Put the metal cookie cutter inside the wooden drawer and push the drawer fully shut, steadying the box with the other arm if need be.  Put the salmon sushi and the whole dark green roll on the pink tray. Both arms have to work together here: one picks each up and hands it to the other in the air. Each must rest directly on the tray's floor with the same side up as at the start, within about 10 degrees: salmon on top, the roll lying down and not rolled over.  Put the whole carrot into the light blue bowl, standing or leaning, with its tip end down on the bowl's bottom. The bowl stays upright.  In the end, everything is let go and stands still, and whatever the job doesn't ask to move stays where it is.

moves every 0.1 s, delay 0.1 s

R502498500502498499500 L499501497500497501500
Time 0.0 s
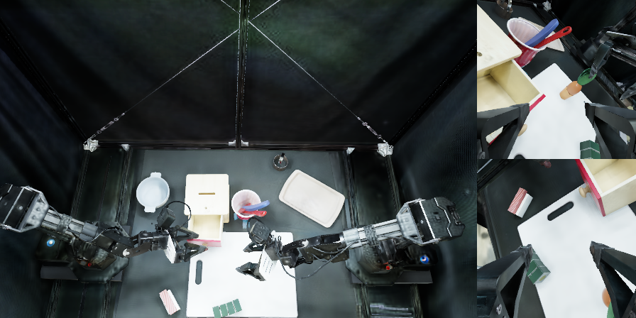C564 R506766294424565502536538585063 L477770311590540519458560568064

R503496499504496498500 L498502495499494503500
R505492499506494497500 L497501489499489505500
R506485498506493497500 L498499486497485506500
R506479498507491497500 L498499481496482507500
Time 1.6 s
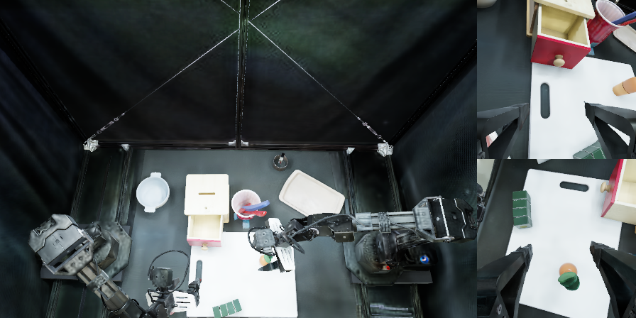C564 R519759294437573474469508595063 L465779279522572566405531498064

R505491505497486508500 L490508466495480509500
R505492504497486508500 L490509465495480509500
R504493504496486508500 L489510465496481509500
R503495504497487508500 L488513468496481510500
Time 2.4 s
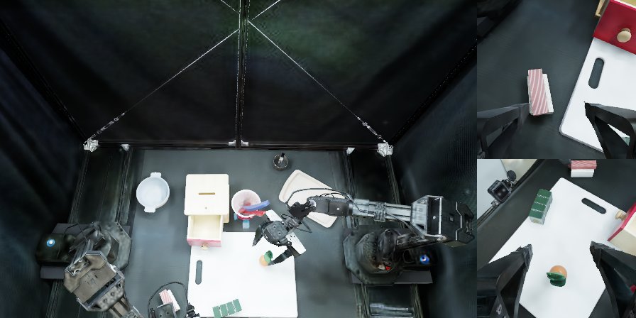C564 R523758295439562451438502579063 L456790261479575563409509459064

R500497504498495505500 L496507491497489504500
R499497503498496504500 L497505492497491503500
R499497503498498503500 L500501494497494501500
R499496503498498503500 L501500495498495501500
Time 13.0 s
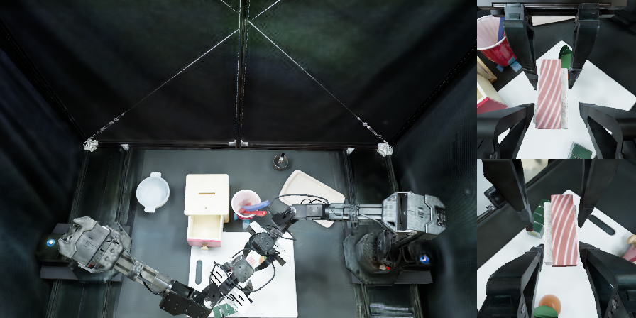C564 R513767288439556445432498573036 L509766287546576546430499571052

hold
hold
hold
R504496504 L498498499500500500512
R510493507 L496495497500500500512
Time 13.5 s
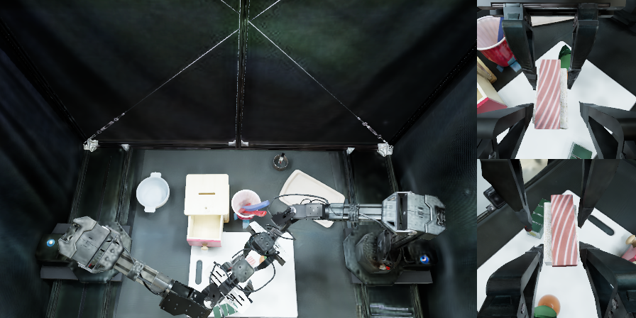C564 R513767289439557445432498573036 L509766287546576547430499571057

R519489515 L495493496500500500507
R527486518 L495493494
R532489522 L495494493
R535492522 L496496493
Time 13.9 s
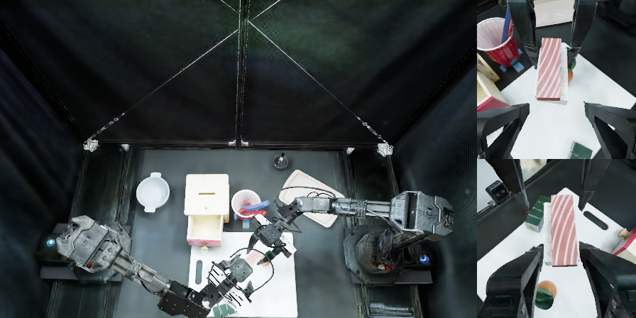C564 R519763295438556445432497573036 L508763286546576547429499570063

R536497522499499498490 L496497494
R536499522 L497497494
R536503522 L498499495501501500500
R535505523 L500502496
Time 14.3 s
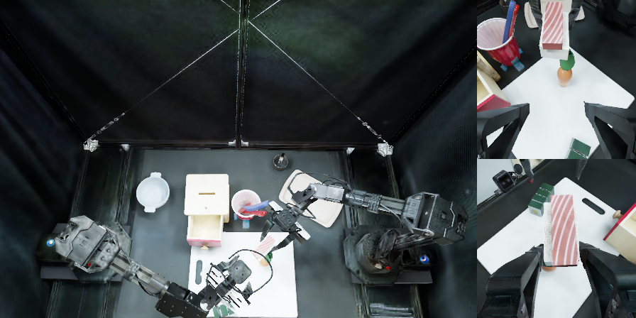C564 R530761305438556445432497573036 L507762285546575547429499570063

R533508523 L503506499
R533509523 L505510501501501499500
R532512523499501499490 L507514503
R531514523 L506519505502500500500
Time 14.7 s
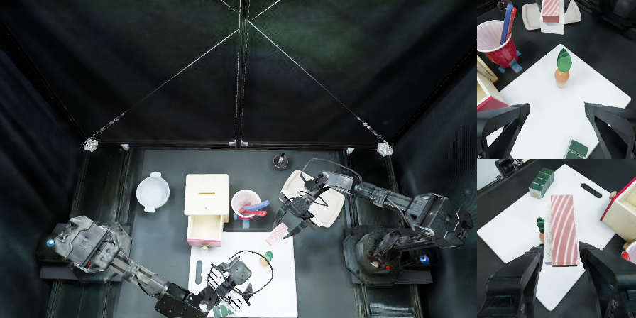C564 R541763316438556446432496574036 L509762285549574546430501572063

R530516523499502498490 L506523508503499502500
R528518522498502498490 L506526509503500502500
R527521522497503498490 L506525510502500502500
R527523522497504498490 L506525510
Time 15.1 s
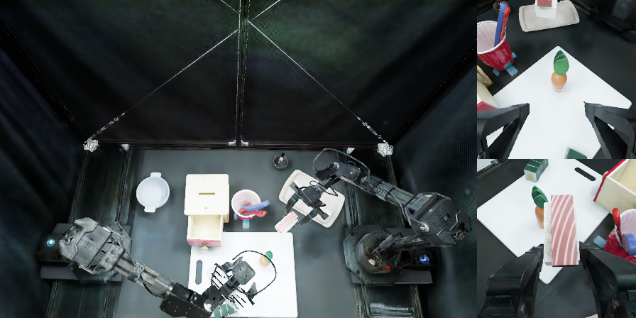C564 R548767325436556448435495575036 L512766286550573547430501572063

R526523522497505498490 L505526510502499502500
R525524521497505498490 L505526510502499502500
R523525521497505498490 L505527509503499502500
R522525521496506498490 L505527510503500503500
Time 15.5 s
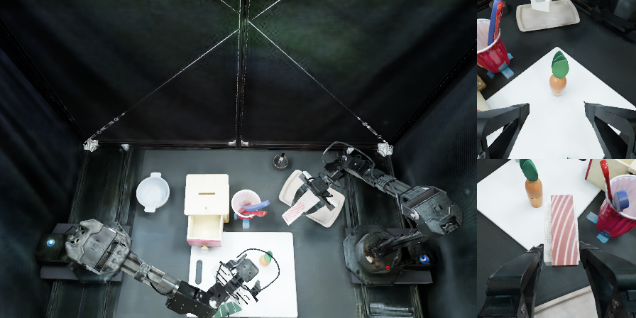C564 R556774335433556452440495580036 L515771289550572548430501571063

R521525521496506498490 L505526510502500503500
R520525522497507498490 L505525511
R518525523498508499490 L505525510502499502500
R516524526499508499490 L506524510
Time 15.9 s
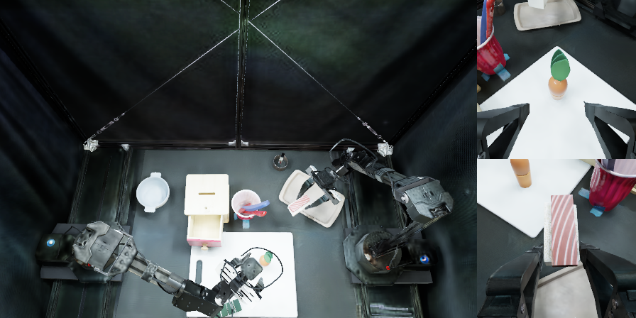C564 R563783346429556458448497585036 L518777291550572549430500571063

R515524527498509499490 L505524508
R513522526498509500490 L505521508
R509515516499507500490 L504516507
R507513513499506500490 L503513505
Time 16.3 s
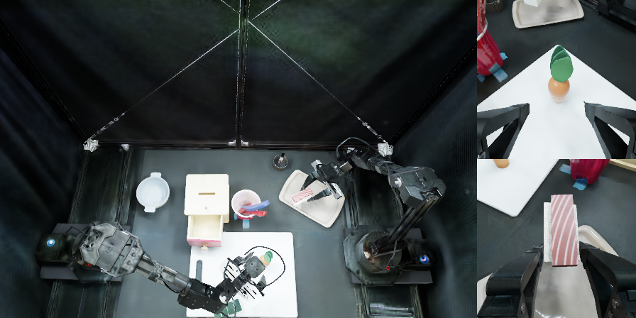C564 R566789354425556465456498590036 L520781293549572550430499571063

R506511512499505500490 L502511504
R506511511498505500490 L502511503501499500500
R505509510498504500490 L502511504
R503507505 L501509503
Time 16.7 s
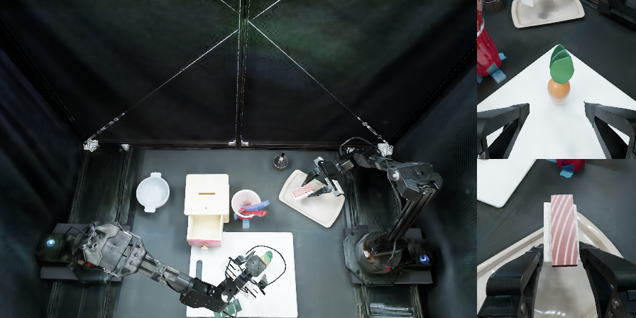C564 R568793359423556469462498592036 L521782294550571550430499571063

R503506504499502500490 L500510503
R503505503499503500490 L501510503
R503505504499503500490 L501510503
R503505504 L501510503
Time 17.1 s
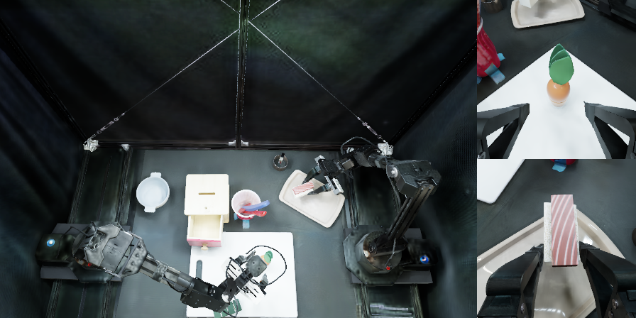C564 R568795362422556472465498594036 L521783294550571550430499571063

R503506504499502500490 L501511503
R502504502 L501510503
R502503499 L500508503
R501501497 L499508503
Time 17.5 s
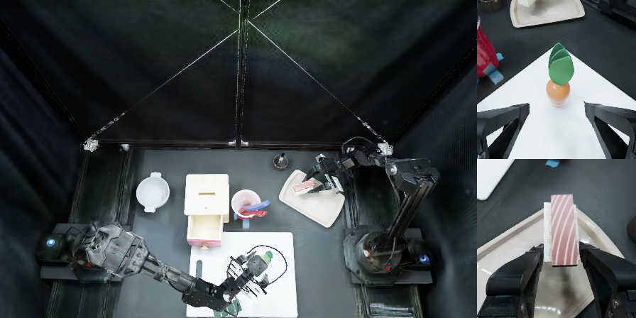C564 R569796363422556473466498594036 L522784295550571550430499571063

R501501497 L499507502
R501501496 L499507502
R501500497 L499505502
R501501496 L499504501
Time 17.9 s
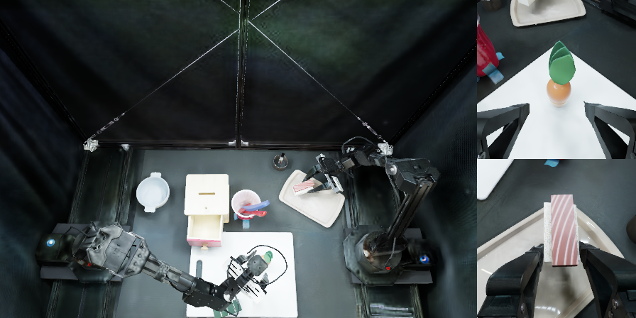C564 R569796364422556473466498594036 L522785295549571551429499571063

R500501496 L500502501
R500500496 L499502500
R500500496
R500501497
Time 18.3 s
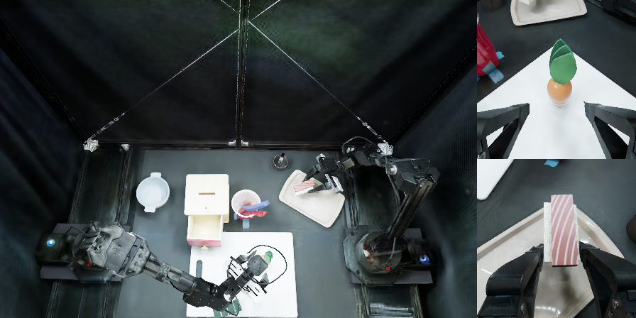C564 R569796363422556473466498594036 L522786295549571551429498571063

R500501498
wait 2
R502507499 L503506504
R502513499 L507511508
R502518500 L512517513
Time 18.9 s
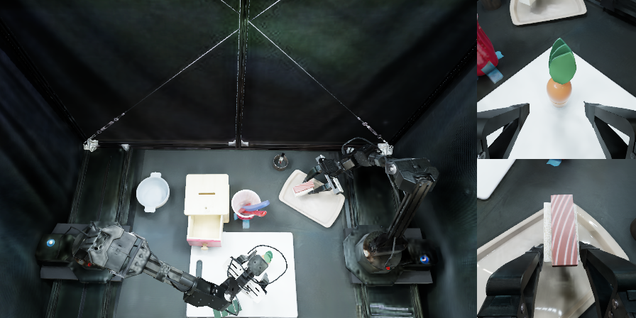C564 R569799362422556472465499594036 L523789297549571551429498571063

R503520501500502500490 L515520516
R502517501 L514517514
R501514501 L512512510
R501509501 L509505505
